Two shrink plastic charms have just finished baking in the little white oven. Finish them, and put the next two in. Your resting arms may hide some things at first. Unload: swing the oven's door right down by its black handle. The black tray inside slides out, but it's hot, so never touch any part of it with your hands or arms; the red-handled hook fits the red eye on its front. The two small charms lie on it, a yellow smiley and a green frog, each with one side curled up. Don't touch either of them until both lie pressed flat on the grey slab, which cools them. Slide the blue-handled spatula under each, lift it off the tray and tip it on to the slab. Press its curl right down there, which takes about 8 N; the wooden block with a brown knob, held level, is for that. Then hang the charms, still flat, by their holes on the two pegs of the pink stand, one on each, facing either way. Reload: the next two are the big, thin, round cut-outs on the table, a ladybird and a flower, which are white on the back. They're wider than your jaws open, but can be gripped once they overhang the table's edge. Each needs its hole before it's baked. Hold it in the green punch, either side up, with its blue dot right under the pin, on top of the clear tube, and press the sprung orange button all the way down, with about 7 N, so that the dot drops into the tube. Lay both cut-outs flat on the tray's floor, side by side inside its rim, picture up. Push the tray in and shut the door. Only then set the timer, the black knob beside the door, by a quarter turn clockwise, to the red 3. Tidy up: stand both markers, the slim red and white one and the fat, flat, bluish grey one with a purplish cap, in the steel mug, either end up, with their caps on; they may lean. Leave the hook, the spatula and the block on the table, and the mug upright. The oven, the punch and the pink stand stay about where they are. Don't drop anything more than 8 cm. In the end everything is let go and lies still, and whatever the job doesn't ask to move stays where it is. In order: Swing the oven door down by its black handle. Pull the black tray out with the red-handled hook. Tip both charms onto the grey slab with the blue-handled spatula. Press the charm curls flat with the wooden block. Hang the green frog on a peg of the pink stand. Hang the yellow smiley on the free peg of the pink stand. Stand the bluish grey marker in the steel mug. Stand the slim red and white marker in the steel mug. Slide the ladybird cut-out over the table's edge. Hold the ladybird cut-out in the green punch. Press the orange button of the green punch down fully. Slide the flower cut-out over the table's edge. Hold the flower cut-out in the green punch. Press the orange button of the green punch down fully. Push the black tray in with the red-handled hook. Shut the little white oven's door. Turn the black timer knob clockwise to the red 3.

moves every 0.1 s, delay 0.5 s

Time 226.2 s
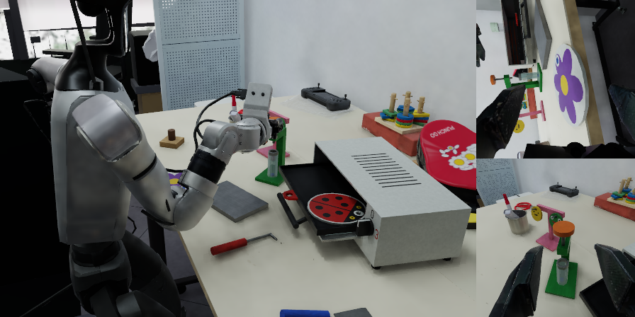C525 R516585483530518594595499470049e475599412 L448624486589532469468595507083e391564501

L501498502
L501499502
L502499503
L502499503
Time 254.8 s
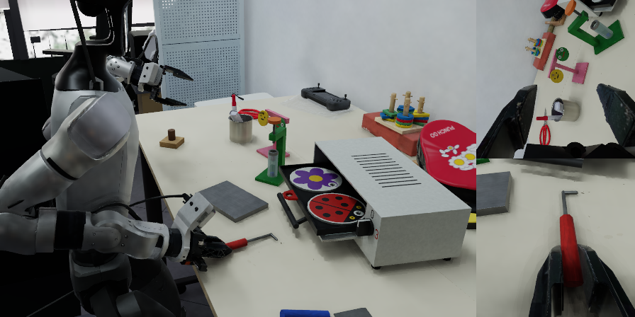C525 R496626422577543547552499415015e416589386 L469578513594534501470583453059e396593488

L495502500e493494497
L497502499
L499501499
hold
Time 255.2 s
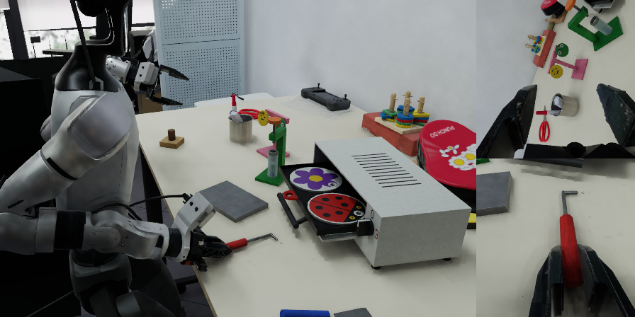C525 R496626422577543547552499415015e416589386 L467578515594534502471583452059e395593487

L499501498
L499502498
hold
hold
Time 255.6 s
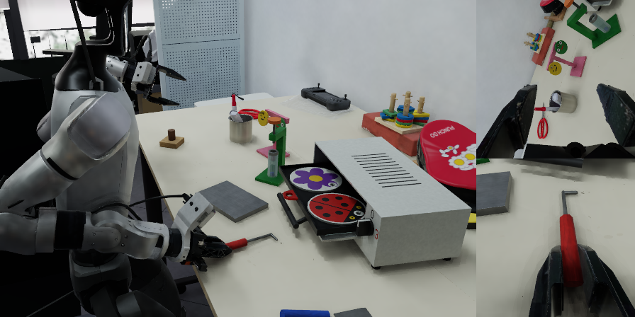C525 R496626422577543547552499415015e416589386 L465579515594535502470582451059e394592487

hold
hold
hold
R498491501507498503490
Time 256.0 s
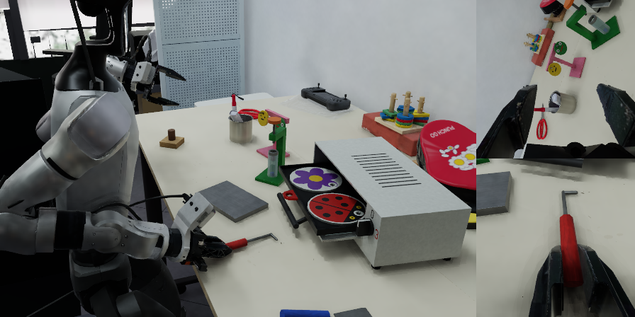C525 R496626422577543547552499415015e416589386 L465579515594535501470581450059e393591486

R495482502515497506490
R493478503521495507490
R491479504522493507490
R491482505521492507490
R491484505520492507490
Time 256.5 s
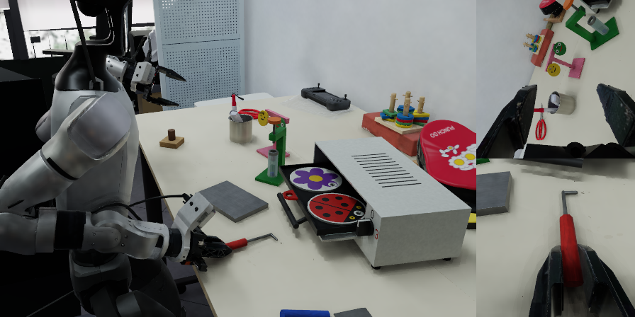C525 R496626422577543548553500415015e416589385 L465579515594535501470581450059e393591486

R492485507520493508490
R493484509520494510490
R496485512518497514490
R498483514517499516490e510505491
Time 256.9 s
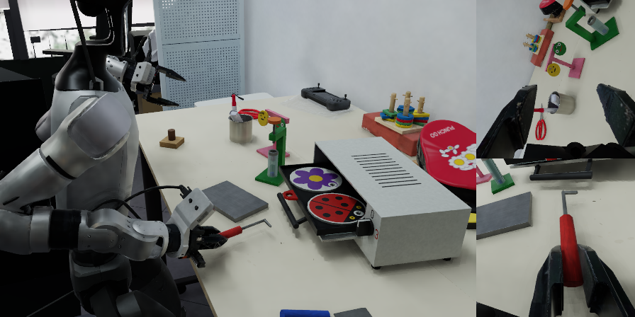C525 R493620424570537562557523421015e416588384 L465579515594535501470581450059e393591486

R502483516514502518490e512508493
R505484517512505519490
R509483519510507520490
R510483520509508520490
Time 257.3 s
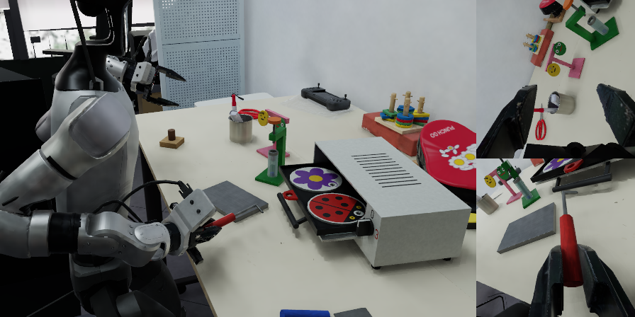C525 R491615426562529573560543433015e417588382 L465579515594535501470581450059e393591486

R513480524509506518490
R516477526509505516490
R509484518506502510490e527515506
R501496508503500507490
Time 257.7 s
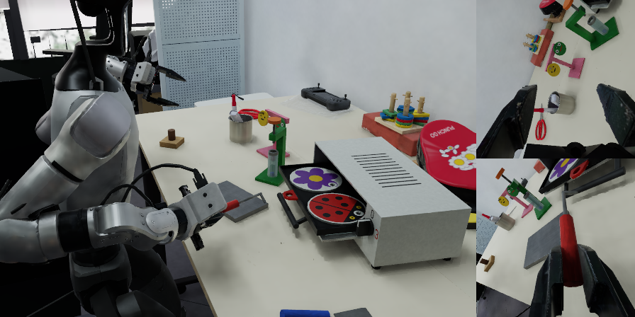C525 R493609432559528576544567440015e422592381 L465579515594535501470581450059e393591486

R498501502501500503490
hold
hold
hold
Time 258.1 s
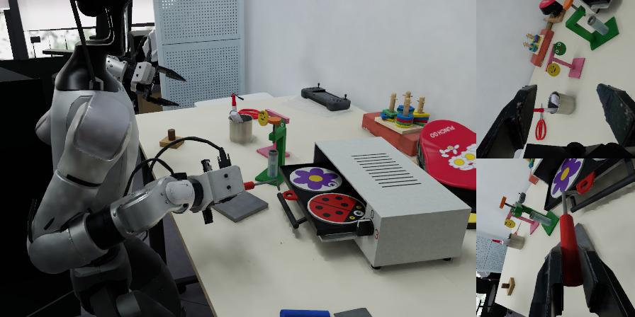C525 R500602439561532573525579444015e432600386 L465579515594535501470581450059e393591486

hold
R508502500502500501490
R517505500
R514505500
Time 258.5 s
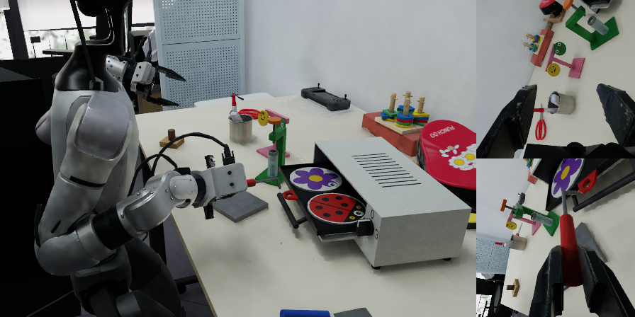C525 R500602440560534573522581445015e435602386 L465579515594535501470581450059e393591486

R507503499
R503505496
R504508494
R505512491
R505513491
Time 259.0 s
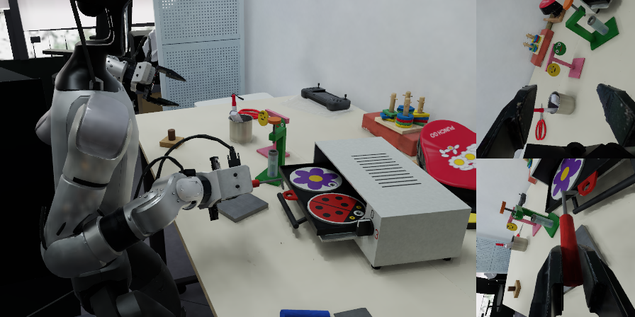C525 R502603441559533574521582446015e437602386 L465579515594535501470581450059e393591486

R509510494
R514505498
R524501502
R530500504
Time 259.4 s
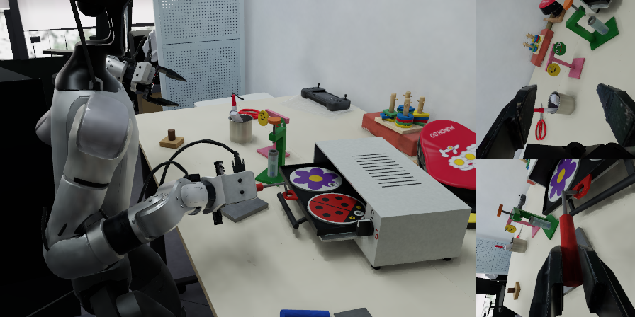C525 R504605440559532574520583447015e438602386 L465579515594535501470581450059e393591486

R533500505
R534500505
R534500505
R534500504
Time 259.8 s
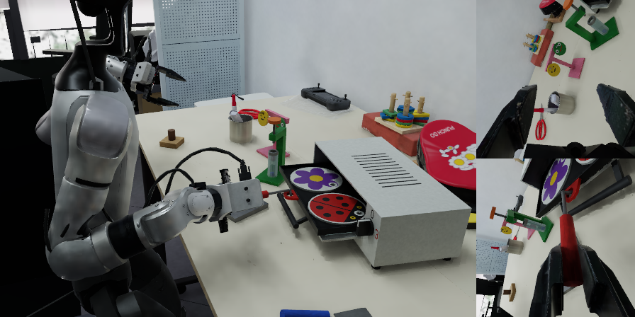C525 R508607439559533574521582447015e440603385 L465579515594535501470581450059e393591486

R534500504
R535500505
R528501503
R520501502
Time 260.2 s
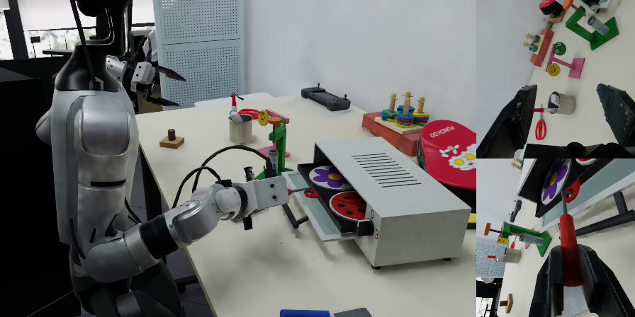C525 R519607441559533574521582446015e452604386 L465579515594535501470581450059e393591486

R515500501
R514498501
R510498501
R507498500
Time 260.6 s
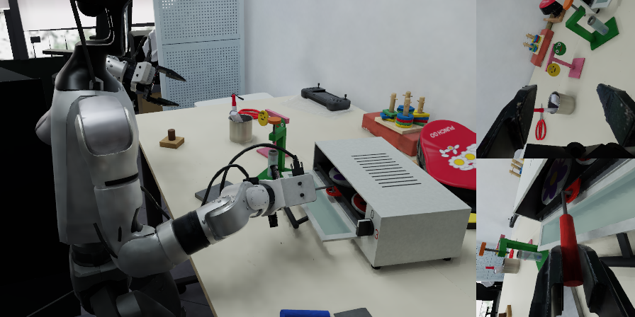C525 R529607442559533574521582447015e462604388 L465579515594535501470581450059e393591486

R501495501
R495491501
R492482507
R490473512
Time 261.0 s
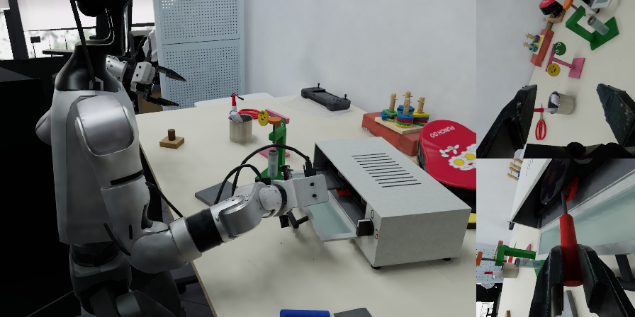C525 R534608443558533574520582447015e467603389 L465579515594535501470581450059e393591486

R487476509
R484482506501499497490
R484489502
R488490501
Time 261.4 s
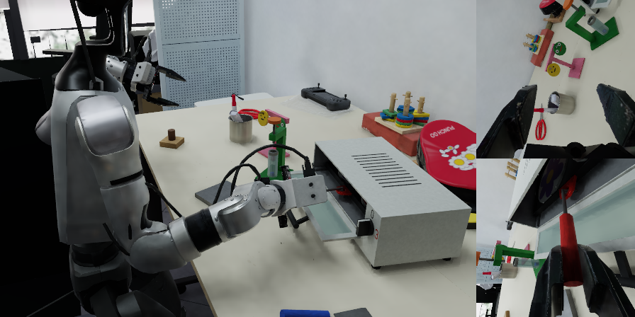C525 R533608443559535573518582446015e466603390 L465579515594535501470581450059e393591486

R490491500
R492492500
R493493500
R493493501e496502507
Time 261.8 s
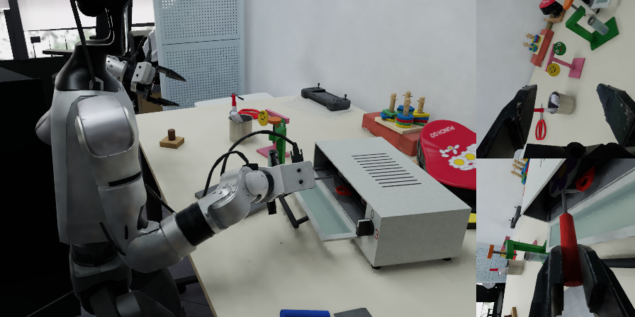C525 R528603446559535573519582446015e464604391 L465579515594535501470581450059e393591486

R493493501e495502507
R495494500
R498496498
R500496500
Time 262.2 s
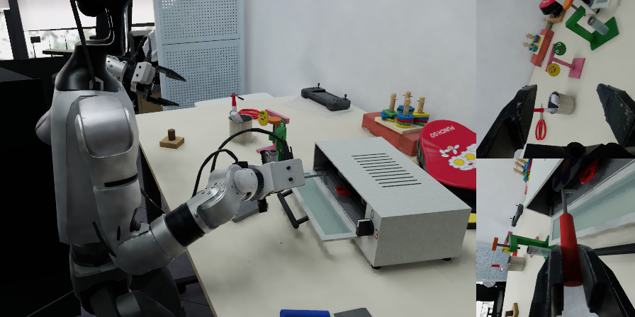C525 R524602446559534573519582446015e461605391 L465579515594535501470581450059e393591486

R501496500
R501496500
R501496500
R501496500
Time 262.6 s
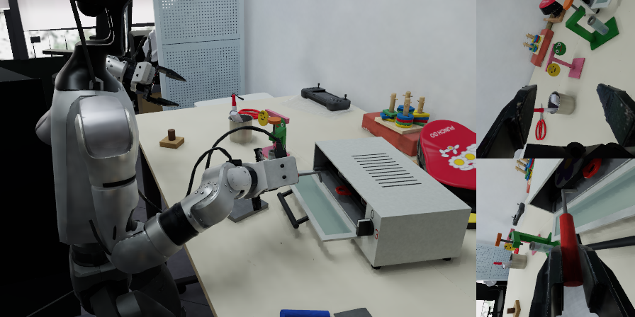C525 R522601446559534573519582446015e459605393 L465579515594535501470581450059e393591486

R501497501
R501498501
hold
hold
hold
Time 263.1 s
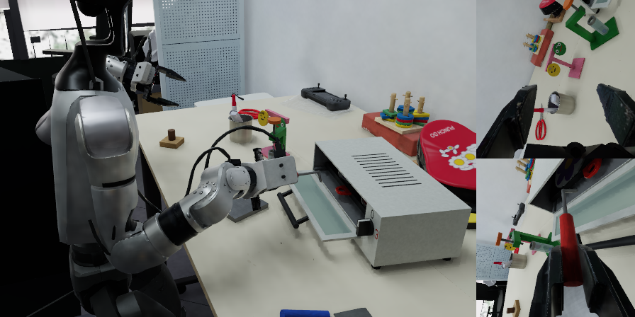C525 R521601446559534573520582446015e458605392 L465579515594535501470581450059e393591486

hold
R490507497496499496490
R480513495491499491490
R473515492487498486490
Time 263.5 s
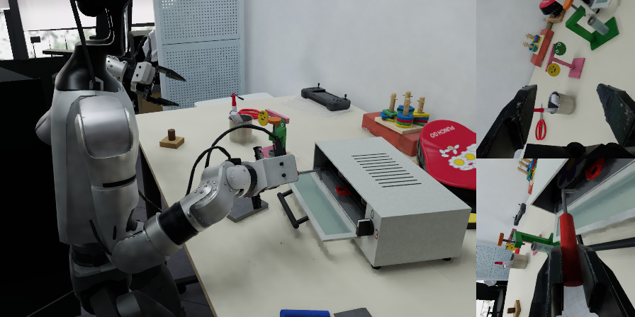C525 R522600446559533573521582446015e459605393 L465579515594535501470581450059e393591486

R473512492486497483490
R475510490486497483490
R478508488486497483490
R480506485485498484490
R481507484484498485490
R483507482484499486490
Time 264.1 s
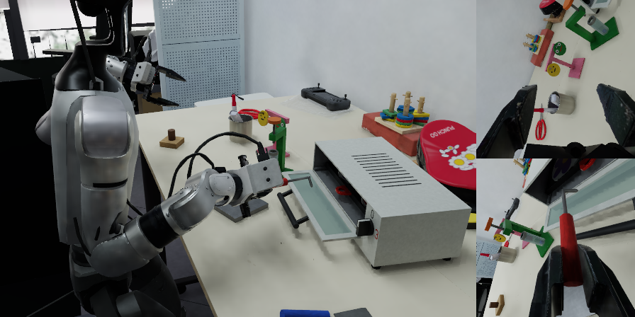C525 R515604444562534571529573439015e450605390 L465579515594535501470581450059e393591486

R484508480483499487490
R485509479483500488490e479475476
R487511479482501489490e482474478
R488512479482501490490
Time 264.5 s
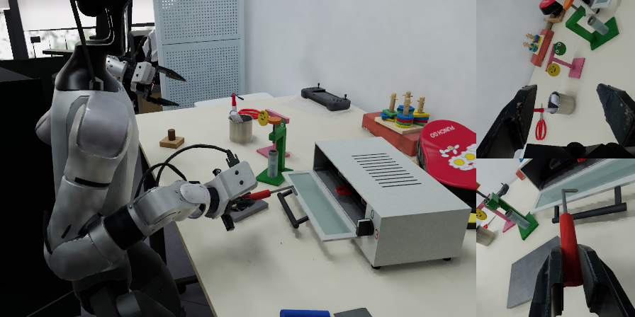C525 R506609438566536566543554428015e437601384 L465579515594535501470581450059e393591486

R490515478482502491490
R493512484487501494490
R495512488489500496490
R496514489489500497490
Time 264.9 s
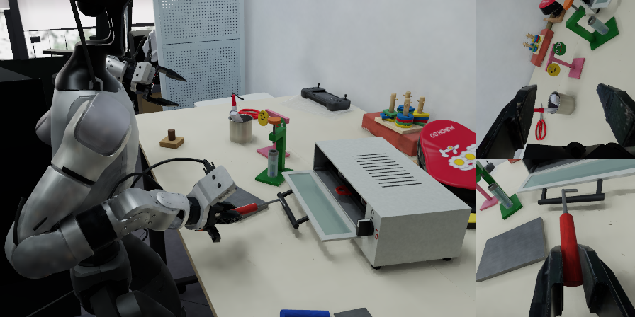C525 R501613432569540560550534420015e429595377 L465579515594535501470581450059e393591486

R495516489489500497490
R495514491491501498490
R496512494494501499490
R496511496497500500490
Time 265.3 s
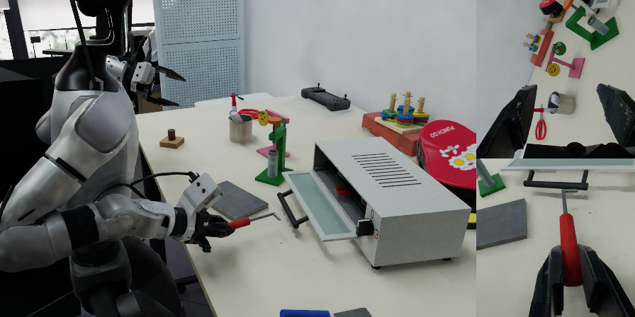C525 R497617426574543552552512416015e425588372 L465579515594535501470581450059e393591486

R496510497e501498497
R497510498
R497510498
R497510498
